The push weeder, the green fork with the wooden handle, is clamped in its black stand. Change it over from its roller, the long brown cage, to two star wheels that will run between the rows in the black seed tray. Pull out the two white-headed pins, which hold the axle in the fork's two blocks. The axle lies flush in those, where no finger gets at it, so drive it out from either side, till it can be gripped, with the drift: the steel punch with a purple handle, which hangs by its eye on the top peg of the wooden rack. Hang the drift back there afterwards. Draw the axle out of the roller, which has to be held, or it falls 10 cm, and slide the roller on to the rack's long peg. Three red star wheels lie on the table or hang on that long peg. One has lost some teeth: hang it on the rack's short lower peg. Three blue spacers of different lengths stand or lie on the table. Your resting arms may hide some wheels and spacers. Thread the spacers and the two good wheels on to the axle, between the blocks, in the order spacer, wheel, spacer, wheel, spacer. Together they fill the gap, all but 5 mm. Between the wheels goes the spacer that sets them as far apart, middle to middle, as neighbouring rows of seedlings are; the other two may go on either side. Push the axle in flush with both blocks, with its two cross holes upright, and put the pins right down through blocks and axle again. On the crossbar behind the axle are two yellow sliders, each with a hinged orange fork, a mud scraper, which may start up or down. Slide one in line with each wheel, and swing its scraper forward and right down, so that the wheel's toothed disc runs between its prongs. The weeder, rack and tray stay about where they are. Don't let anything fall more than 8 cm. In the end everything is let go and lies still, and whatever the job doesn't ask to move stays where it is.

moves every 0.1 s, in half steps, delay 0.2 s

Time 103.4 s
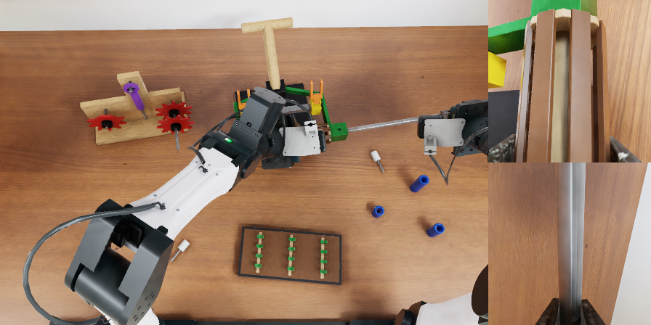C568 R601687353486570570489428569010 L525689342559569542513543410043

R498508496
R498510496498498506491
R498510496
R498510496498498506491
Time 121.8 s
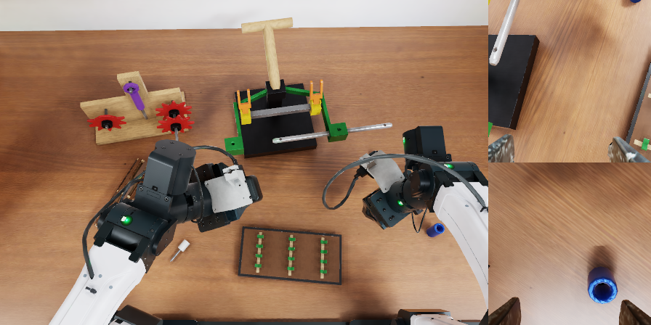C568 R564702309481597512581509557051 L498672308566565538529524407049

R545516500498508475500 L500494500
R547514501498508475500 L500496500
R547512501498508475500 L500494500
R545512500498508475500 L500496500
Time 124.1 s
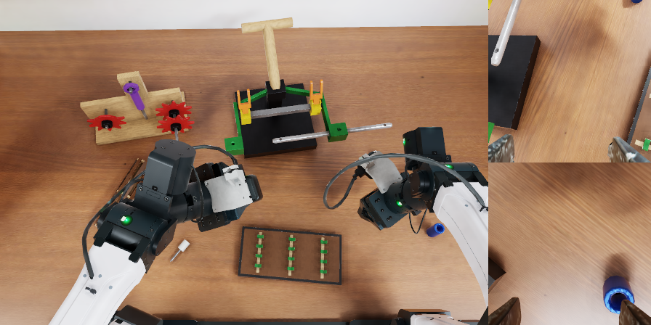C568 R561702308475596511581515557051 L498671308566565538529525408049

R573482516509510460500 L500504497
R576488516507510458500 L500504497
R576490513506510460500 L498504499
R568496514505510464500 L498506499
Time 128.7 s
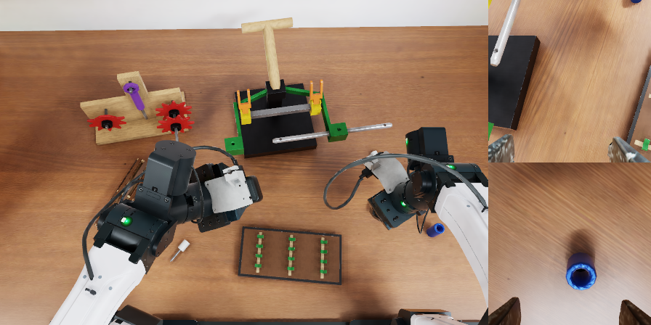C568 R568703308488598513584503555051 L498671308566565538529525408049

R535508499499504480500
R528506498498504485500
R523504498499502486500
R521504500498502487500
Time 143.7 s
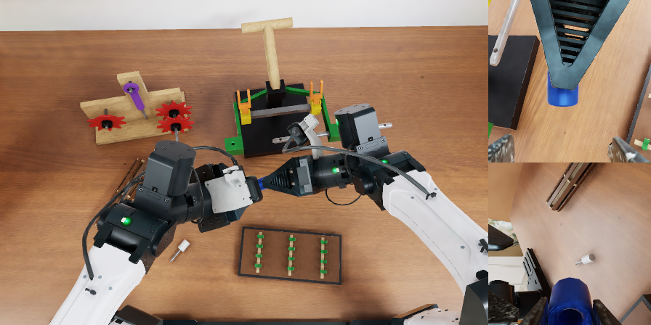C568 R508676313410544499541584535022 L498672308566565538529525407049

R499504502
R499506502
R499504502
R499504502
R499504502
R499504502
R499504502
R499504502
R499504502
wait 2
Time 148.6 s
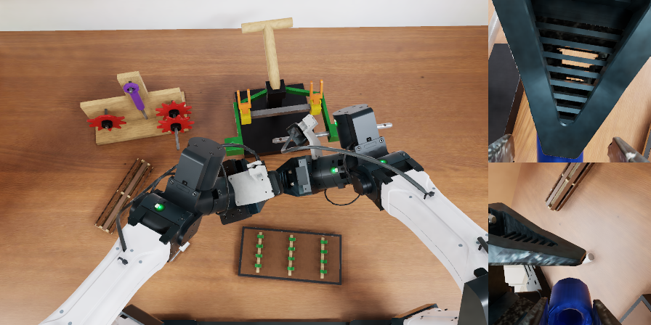C568 R508677313411545499542584534022 L507679313566565537528524407047

L500500500500500500486
L500500500500500500486
L500500500500500500486
L500498500500500500486
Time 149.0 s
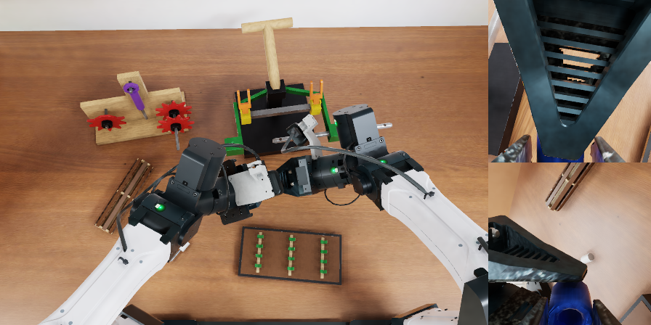C568 R508677313411545499542584534022 L507680313566565537529524407029

L501498498500500500487
L501498498500500500493
L501498498500500500493
L501498498500500500493
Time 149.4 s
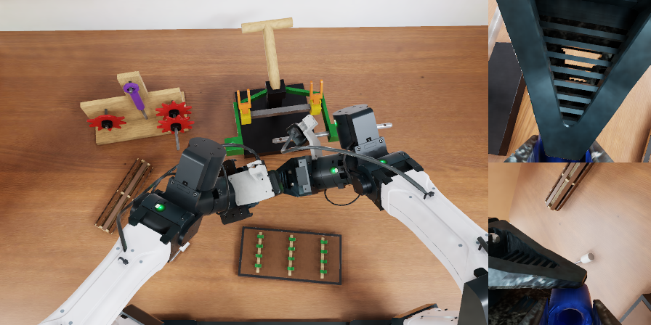C568 R507677313411545499542584534022 L507680313566565538529524407022

hold
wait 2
R500500500500500500514
R500500500500500500513
R500500500500500500509
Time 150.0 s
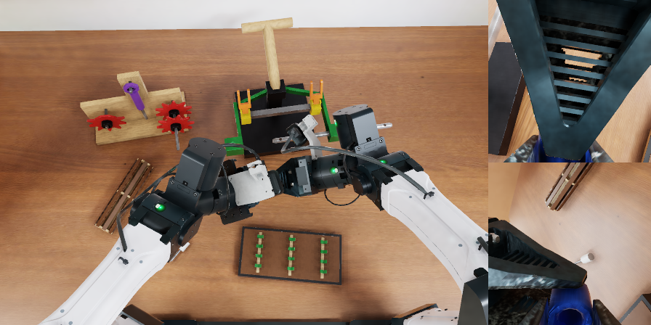C568 R507677313411545499542584534023 L507680313566565538529524407022

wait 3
R509496502
R516494506
R532484506
R543470514
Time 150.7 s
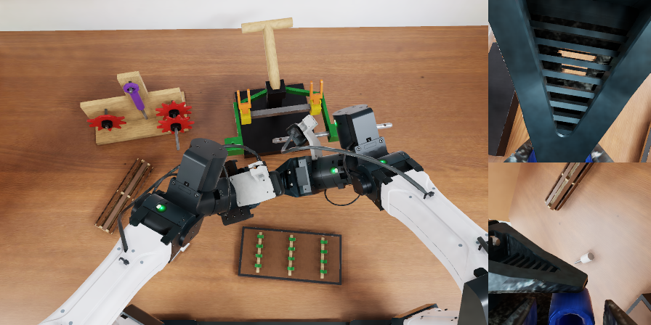C568 R508678312411546498542584534034 L507680313566565537529524407022

R561454518507500501517
R572448523511502499517 L500496503
R553452522516500503508
R553464515518502497500
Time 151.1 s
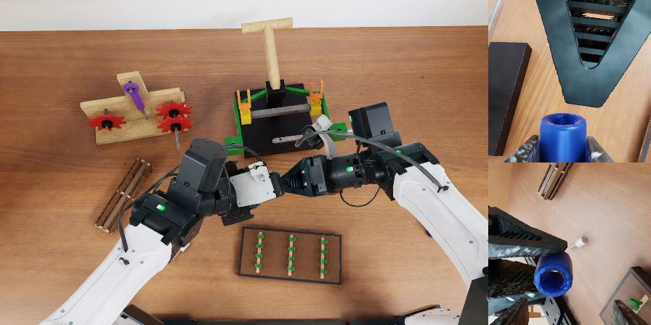C568 R516676312413549497546585526046 L507680312566566537528524407022

R564476503511508491500
R579488500507516480500
R585492500511520472500
R565490501512516474500
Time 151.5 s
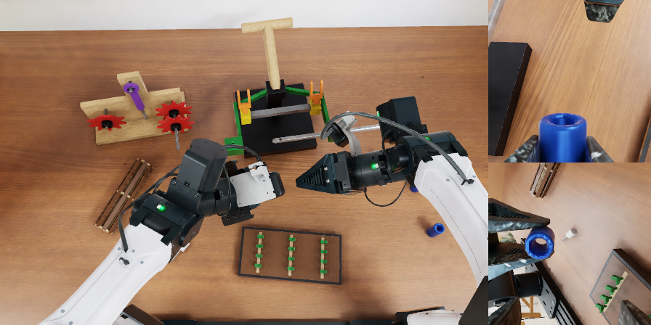C568 R526675312415552499551583522050 L507680312566566537528524407022

R568498495509518471500 L499496507502500501490
R576508489502522467500 L499494510502500504490
R569508488501520472500 L501494511500500506490
R573516484498520469500 L500488534504500520490
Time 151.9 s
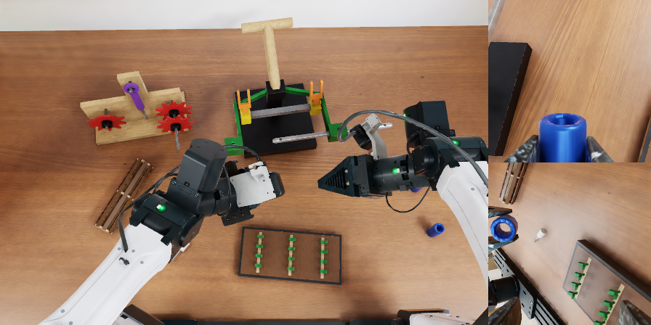C568 R537676312423563508563575518050 L507680312566566537528524407022

R579522479495522466500 L498482554508500531490
R564516484497518473500 L499482550512500526490
R567514484498520472500 L497482553515500529490
R575518478495522469500 L495486551511500536490
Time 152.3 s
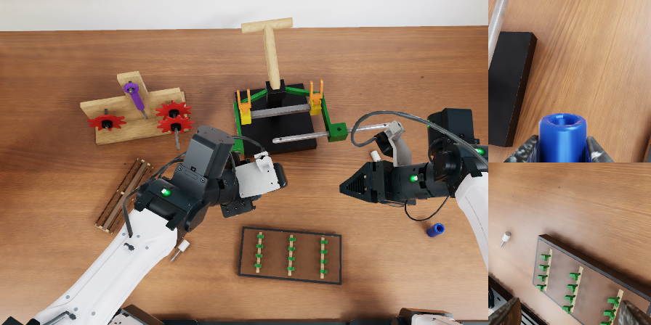C568 R548679310434574514575565508050 L506679317559572536527525407022

R568514480495520472500 L500488548511502530490
R574516479494522468500 L500486558514502536490
R582520476493524465500 L496484563513500543490
R564514479494520473500 L499486552512500535490
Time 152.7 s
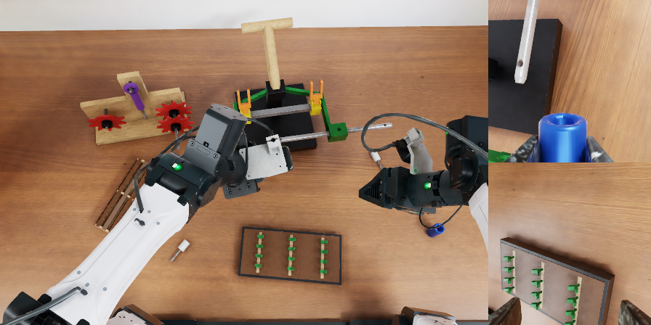C568 R557681308446582518584555499050 L505677324547579539523531408022

R568514477494522471500 L498494548512500532490
R576518473491526468500 L496502544509500532490
R569516475491524471500 L500504540508502528490
R576516473489526470500 L500520527506502521490
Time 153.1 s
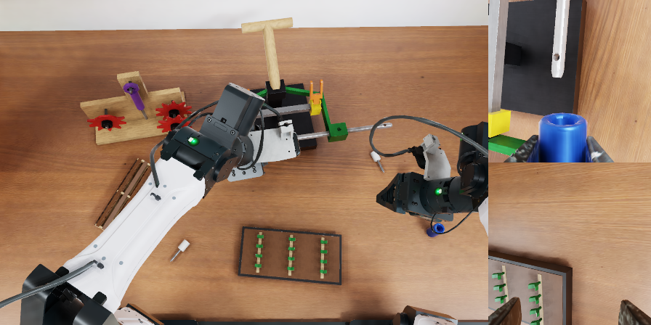C568 R567685306460590519590542490050 L504675331533584542518538409022

R583518472489528467500 L501532517505502515490
R572514472491526471500 L504530511505502510490
R575514472491526468500 L503548503501504508490
R583514474492528464500 L500566494496504510490
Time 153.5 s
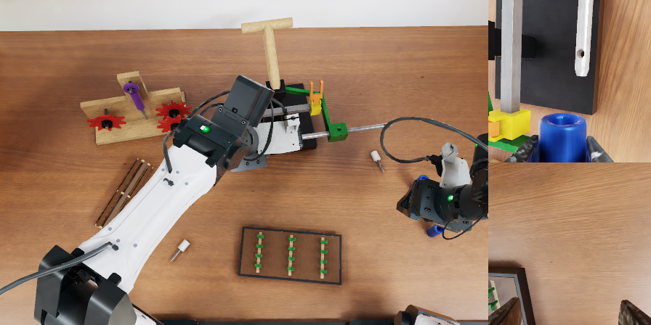C568 R578688302475595518593528478050 L504676336527585545515543411022

R568510480494524471500 L499562489494504510490
R564512479494524473500 L499558489494502510490
R560516480495522475500 L499552492496502507490
R560518480495522475500 L499552492495502506490
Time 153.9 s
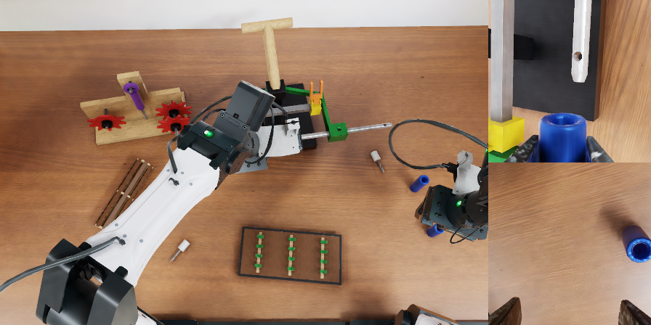C568 R587691300490598515594515468050 L504681337526585546515544411022

R543508481496516480500 L499546489493502508490
R533510486496514486500 L501540493493502508490
R528514492499512489500 L502536494496502507490
R525518493499512492500 L502536494495502506490
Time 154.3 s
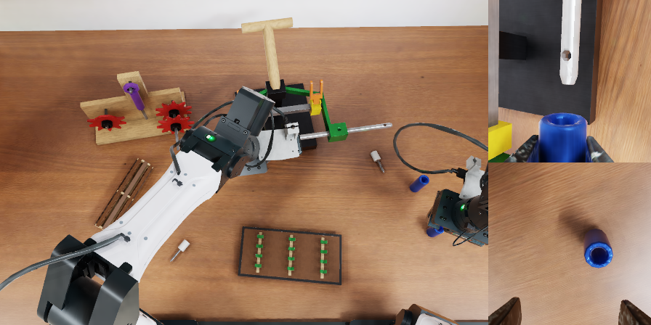C568 R594695298500599514592505462050 L505684337526585546515544411022

R520516489498512493500 L501536493493502508490
R516516490497510495500 L505532497493502508490
R514516493495510496500 L507528501496502507490
R514514493497508497500 L509522505498502506490
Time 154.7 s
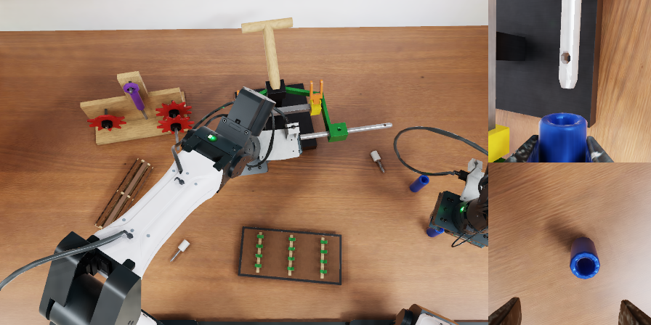C568 R596697298503599514592503460050 L505685337526585546515544411022

R511510494497508497500 L512514508
R509504492498508496500 L515510510
R509502492498508496500 L515504510
R509500492500508497500 L513500509
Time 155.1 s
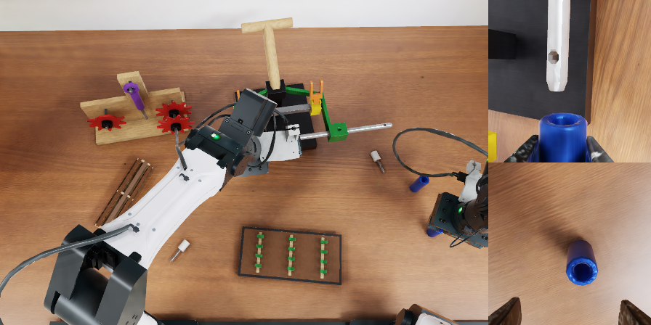C568 R596699298504599513591502460050 L505688337525586544514542410022

R510498495500508497500 L512498508
R510498495500506497500 L512500508
R510498495500506497500 L512500508
R510498495500506497500 L512500508
R510498495500506497500 L510500506
R510498495500506497500 L510500506
R508498497500506497500 L509500505
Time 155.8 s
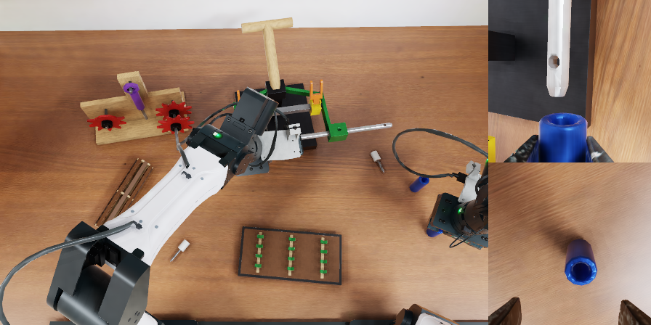C568 R596700298504599513591502459050 L505689338525586544514542410022

R505498497 L506500505
R504498498 L507500504
L507500504
L507500504
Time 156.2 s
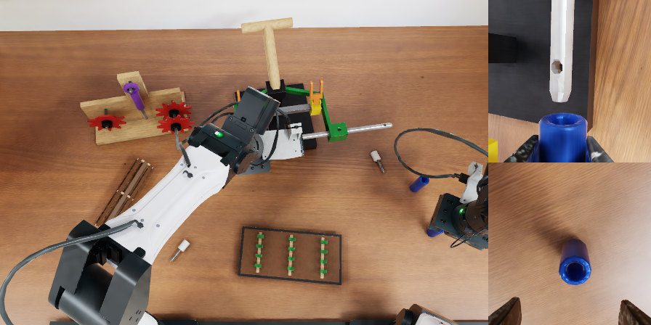C568 R597700298505599513591501458050 L506689338525586544514542410022

L507500504
L506502502
L506502502
L504502501
L503502503
L503502503
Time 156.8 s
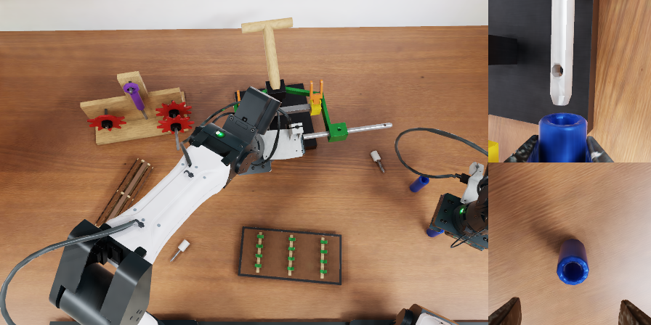C568 R598700297505599512590501457050 L506688338525586544513542410022

hold
hold
L503498503
hold
hold
